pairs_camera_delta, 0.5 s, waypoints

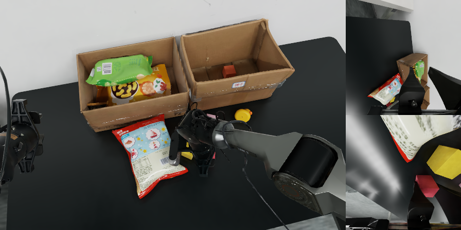R 104 128 803, 26 47 85, 12 -88 45, 34. L -299 25 591, -13 -24 96, 2 -97 -24, 39. Camera 800, 0 -45 -89

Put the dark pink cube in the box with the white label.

R: position x=+1 y=-5 z=-1 rotation rx=+0.4 ry=-0.3 rz=+1.2 grip=-7 | L: position x=+0 y=+0 z=+0 rotation rx=-0.1 ry=+0.0 rz=+0.1 grip=+1
